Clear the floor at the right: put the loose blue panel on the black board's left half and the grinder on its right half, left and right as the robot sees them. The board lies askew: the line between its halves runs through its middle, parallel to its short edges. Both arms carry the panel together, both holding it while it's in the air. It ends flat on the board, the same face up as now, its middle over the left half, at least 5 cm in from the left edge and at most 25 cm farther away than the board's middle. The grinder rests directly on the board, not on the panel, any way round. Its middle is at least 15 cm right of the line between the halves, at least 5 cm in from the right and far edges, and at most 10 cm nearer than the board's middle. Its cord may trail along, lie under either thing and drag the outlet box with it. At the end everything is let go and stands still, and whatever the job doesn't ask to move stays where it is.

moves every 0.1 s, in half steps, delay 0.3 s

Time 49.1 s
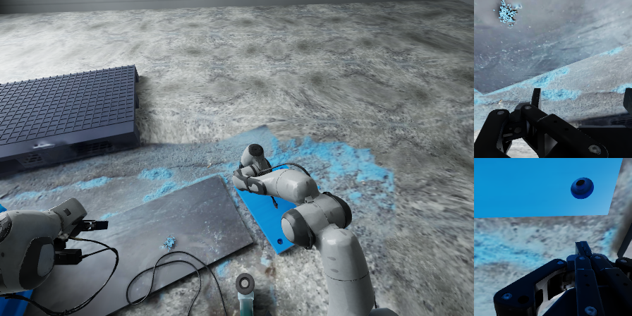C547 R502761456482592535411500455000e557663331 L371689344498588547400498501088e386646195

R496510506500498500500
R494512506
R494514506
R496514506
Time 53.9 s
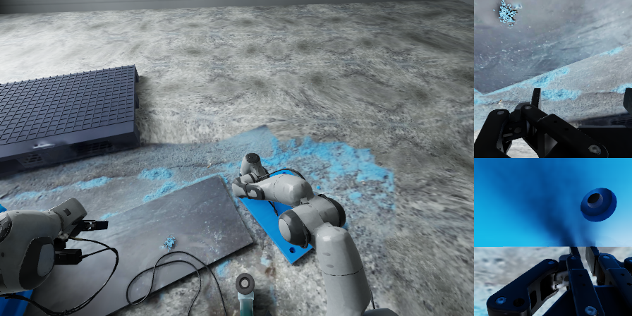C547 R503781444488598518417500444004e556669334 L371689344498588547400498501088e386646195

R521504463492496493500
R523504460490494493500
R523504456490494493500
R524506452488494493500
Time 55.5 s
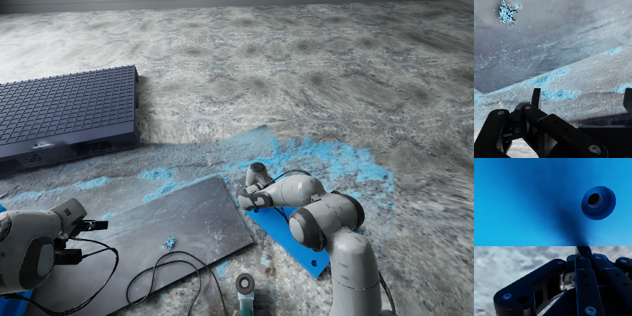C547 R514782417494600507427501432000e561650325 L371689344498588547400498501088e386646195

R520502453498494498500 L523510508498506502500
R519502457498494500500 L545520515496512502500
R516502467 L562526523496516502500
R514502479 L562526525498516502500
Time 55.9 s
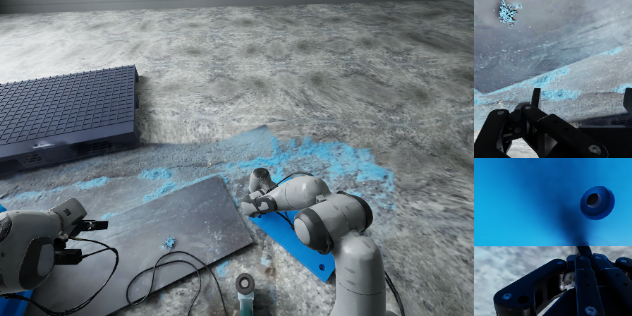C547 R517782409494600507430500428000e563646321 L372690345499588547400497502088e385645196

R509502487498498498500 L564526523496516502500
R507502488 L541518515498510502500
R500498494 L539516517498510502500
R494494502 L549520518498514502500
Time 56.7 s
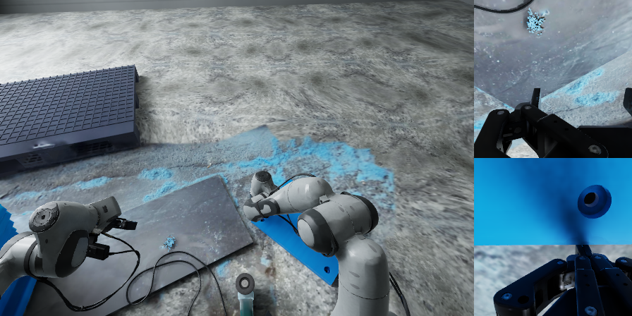C547 R518780405494600506432500427000e564643319 L395700352505591541403495524088e378636205

R498452500 L568530523496516502500
R498468498 L543518519498510502500
R519474493498496502514 L539516515498510502500
R537468493500492502505 L551518516498514502500
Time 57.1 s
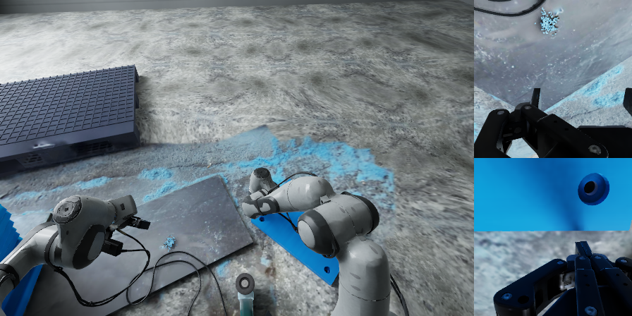C547 R517774406494600506432501427000e564641317 L406704356507592538406494534088e377630213

R547450491500492502500 L568528523496516502500
R525466488498494500494 L541518519496510500500
R531494486498492500514 L539514517496510500500
R553508488500490500514 L549518516498514502500
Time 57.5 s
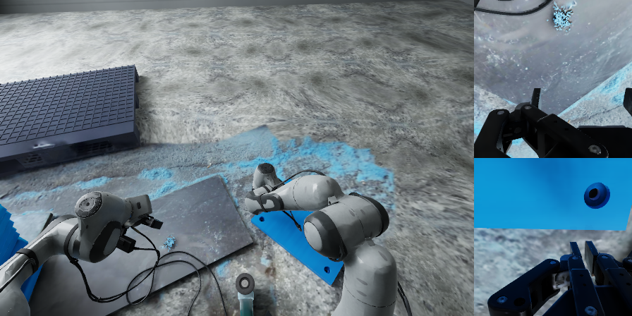C547 R524767406494600506435501424005e567637314 L416709359509593535410493543088e377625222

R577504488500490502512 L568530523496516504500
R547496489500492502500 L545520519496510502500
R537496489500492502514 L539514517496510500500
R549500488500488500514 L549516516498514502500
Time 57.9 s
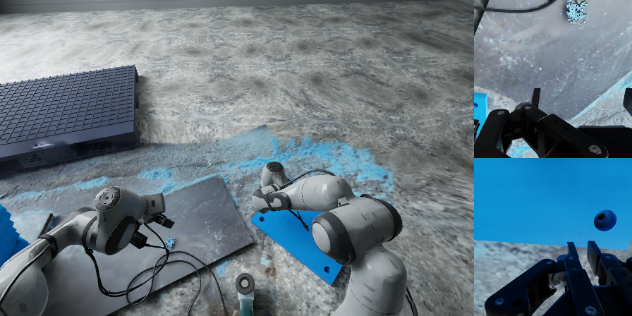C547 R535767404494600505440501420019e571634310 L426713362511594532415492551088e379621232

R575500486500488500512 L567528521496518502500
R547498489500492502500 L545522519496510502500
R537500489500492502514 L539516517496510502500
R549500488500490500514 L549518516498514502500
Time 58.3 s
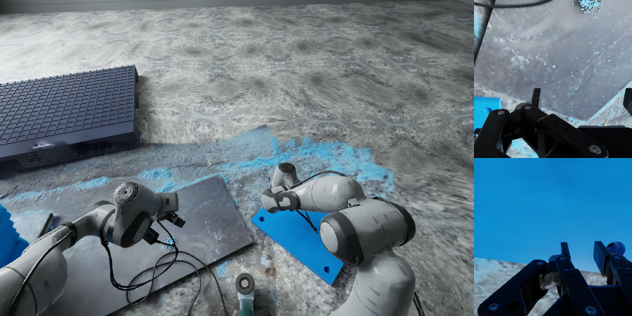C547 R547767402494600505446501416033e575632308 L436717365512595528420493560088e382618243

R575500486500488500514 L567528521496516502500
R547500489500492502505 L545522519496510500500
R539500489500492502514 L541516517496510502500
R549500488500488500514 L549516516496516502500
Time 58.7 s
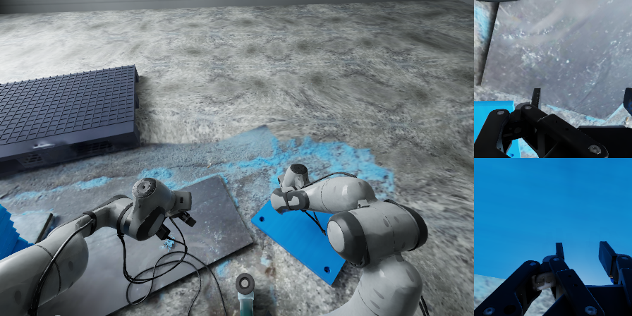C547 R558767400494600504451500413048e579630306 L446722369513596525426493567088e386617253

R573500485500488500512 L567528521494516504500
R547498491500492500500 L545520519496510502500
R539500491500492502514 L541516515498510502500
R551500488500490500514 L547516514498514502500
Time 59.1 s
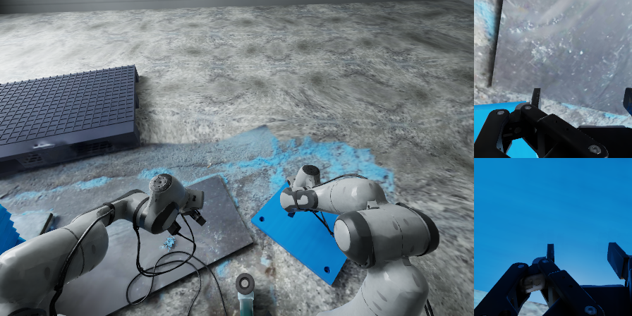C547 R570767397494600503458500409062e582629304 L456726372514597520433494574088e391617263

R575500484500488500512 L565528521494516504500
R547500489500492500500 L545522519496510502500
R537500491500492502512 L539516519498512502500
R551500490500490502512 L547518514498516502500
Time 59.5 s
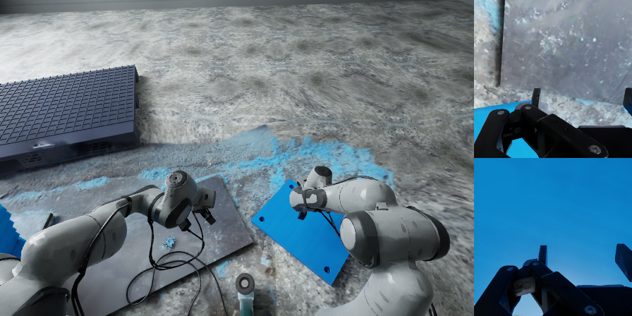C547 R583768395493600503464500407076e586628302 L468731376514598516441495581088e398619274

R575500486500488500510 L567528521494516504500
R547498489500492500500 L545522519496510504500
R537498491500492500500 L539516519498510504500
R551498488500488500500 L545518515496514502500
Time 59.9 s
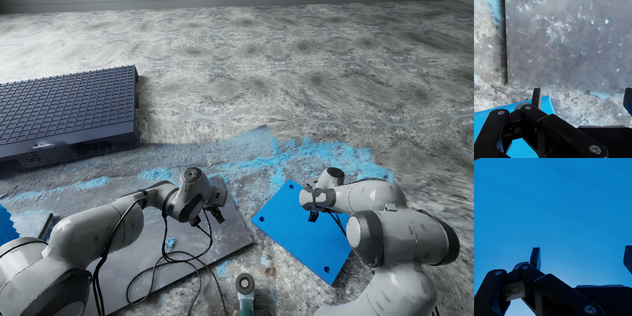C547 R593768393493600503470500405088e589628301 L477735379514598512449496586088e403622281

R575500484498488500500 L565530521494516502500
R547500489498492502500 L545524519496510502500
R538500495500492502500 L541518515498510504500
R551502494500490502500 L547520514498514504500
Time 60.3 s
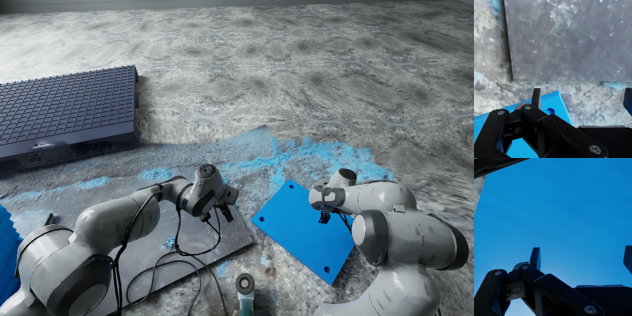C547 R605768390494600502477501403088e592628300 L487740382514599508458498591088e409627290

R575504488500488500500 L563534521494516504500
R547504493500492500500 L541528519496512502500
R538502495500492500500 L537520519498512502500
R553500492500488500500 L545522513498514502500
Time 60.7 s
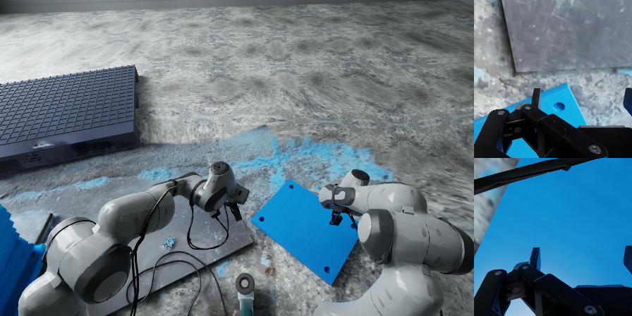C547 R616768388493600501484500401088e596628300 L497745385512599505467500594088e415634298

R577502488498488500500 L561538519494516504500
R551504492498492502500 L541530517496510504500
R538502495500492502500 L533526516496510504500
R551500492500490500500 L537530513498514502500
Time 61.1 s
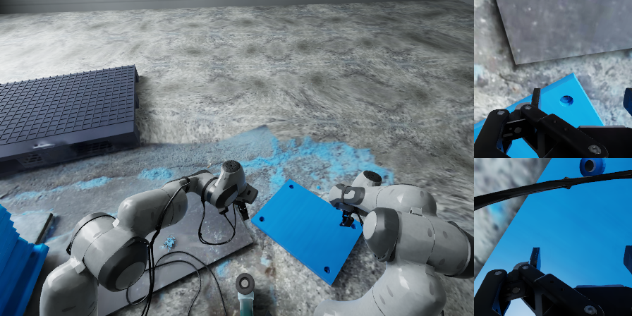C547 R629768386493600501491500400088e600629300 L507752389511599501477502597088e422643306

R567502489500490500500 L549544516496514502500
R549504494498492500500 L537538517498510502500
R530502498500492500500 L521522512498510504500
R528500496500492500500 L514520505498508502500
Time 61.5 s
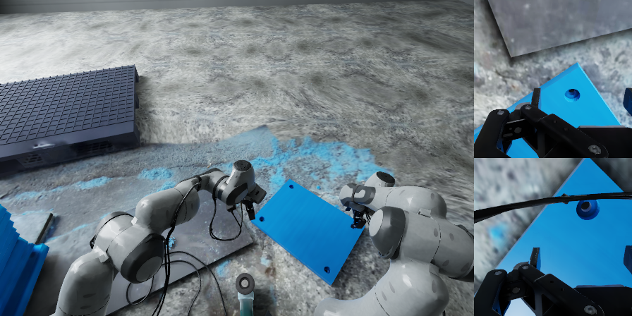C547 R639768384493600501496500400088e603631300 L514758391510599498485504599088e427652311

R531500492 L512528503498506502500
R524502496498496502500 L510526505498506500500
R516502499 L508514505
R514500499500496500500 L506512502498504500500
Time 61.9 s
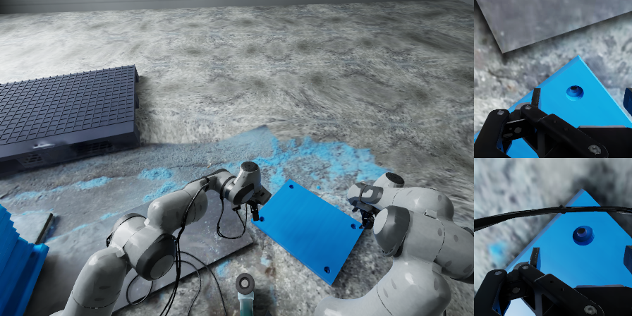C547 R646769383493600500501500400088e606632300 L517764392508600496491505599088e431661314

R514502497 L506512502
R514502497 L508514503498504502500
R514502497500496500500 L508514503
R512502499 L506510502
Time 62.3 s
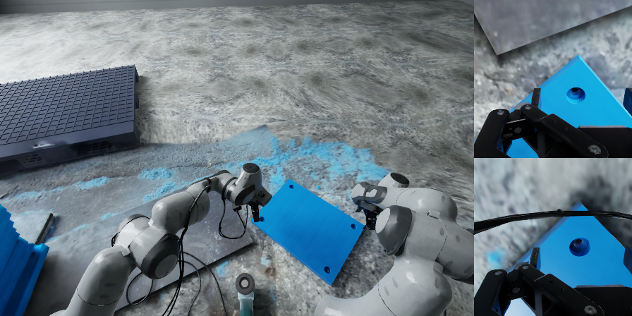C547 R649769383493600500503500400088e608633300 L519766393508600494494506600088e432664316

R506500500 L502504502
hold
hold
hold
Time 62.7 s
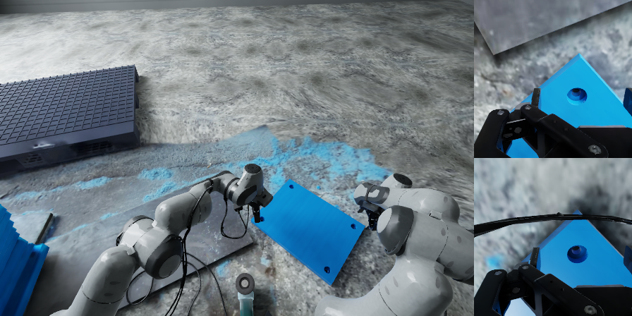C547 R651769382493600500504501400088e609633300 L520768393507600494495507600088e433667317

hold
R506514498 L496516500500502500500
R512528495498502500500 L492532501
R516542495 L492546503500504498500
R514544497500502500500 L496548506
R506544500 L500546502
R504542500 L502544500
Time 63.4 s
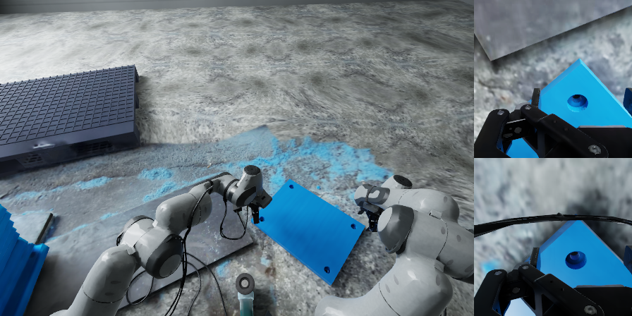C547 R653774381493600499503499400088e611635302 L518774393507600493497507600088e433669317

R502526502 L504528502
R502516502 L502518502
R502512500 L502514502
R500514500500500500492 L502516500502502500492
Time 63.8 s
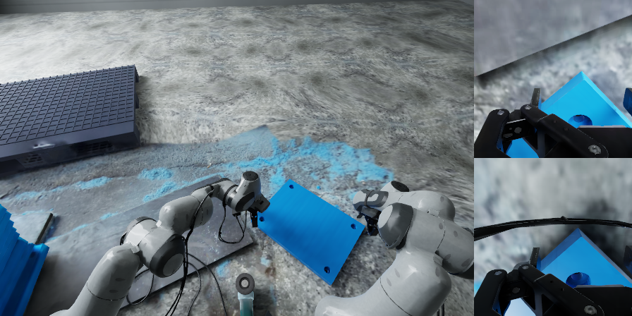C547 R653782381493600499503500400088e614639305 L518783393507600493497507600088e434673319

R502512500502500498492 L504512502502500500492
R502502502502500498472 L502502502500500500472
R500498500500500500479 L500500502500500500478
R500498498500500500481 L500502502500500500482
